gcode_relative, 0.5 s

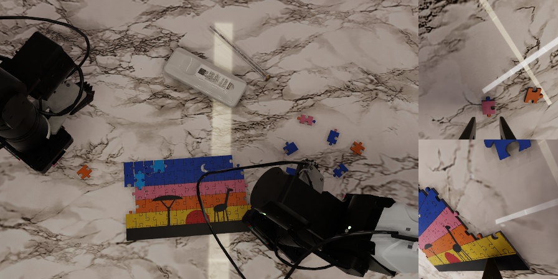R 154 -83 17, 20 44 -87, -54 -70 -47, 0. L 249 230 33, -1 -5 -100, -60 -80 4, 24. Camera -2 -4 859, 32 -1 -95, 2 -100 2

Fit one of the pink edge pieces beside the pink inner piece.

T1 G91 G1 X0.0 Y0.0 Z0.0 A0.0 B0.2 C0.0 S0.0
T2 G91 G1 X0.1 Y-0.2 Z-0.9 A-0.1 B-0.1 C0.0 S24.4
